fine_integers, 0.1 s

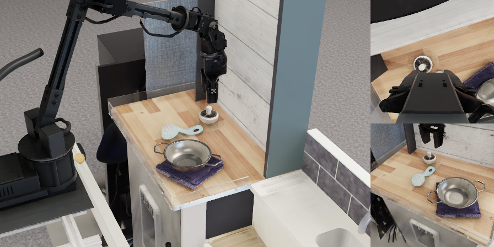R 378 75 90, 3 -4 -100, -28 -96 3, 44. Camera -119 -914 716, 34 77 -54, 91 -40 0
37794,7514,8967,30758,-4449,583,4404

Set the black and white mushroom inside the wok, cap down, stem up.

38677,8890,7839,31163,-4212,423,4470
